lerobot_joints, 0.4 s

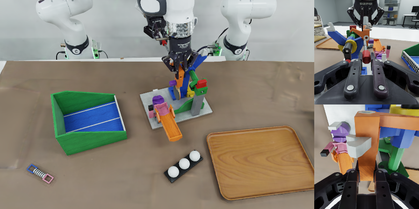R joints 29 6 23 -109 -13 126 -137, 405 73 205, 24 8 -97, -30 95 1, 23. L joints -8 -62 -89 -140 22 123 -110, 206 16 198, 95 25 -16, 25 -97 0, 18. Camera 1030 -45 896, -58 3 -82, 2 100 2
{"right_j1.pos": 29.2, "right_j2.pos": 5.9, "right_j3.pos": 22.8, "right_j4.pos": -109.3, "right_j5.pos": -13.4, "right_j6.pos": 126.4, "right_j7.pos": -136.8, "right_grip.pos": 26, "left_j1.pos": -7.5, "left_j2.pos": -62.3, "left_j3.pos": -89.2, "left_j4.pos": -140.4, "left_j5.pos": 21.8, "left_j6.pos": 122.5, "left_j7.pos": -109.7, "left_grip.pos": 21}

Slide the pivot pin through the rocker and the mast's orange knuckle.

{"right_j1.pos": 29.4, "right_j2.pos": 6.0, "right_j3.pos": 23.0, "right_j4.pos": -109.2, "right_j5.pos": -13.6, "right_j6.pos": 126.4, "right_j7.pos": -136.3, "right_grip.pos": 0, "left_j1.pos": -7.5, "left_j2.pos": -62.3, "left_j3.pos": -89.2, "left_j4.pos": -140.4, "left_j5.pos": 21.8, "left_j6.pos": 122.5, "left_j7.pos": -109.7, "left_grip.pos": 0}
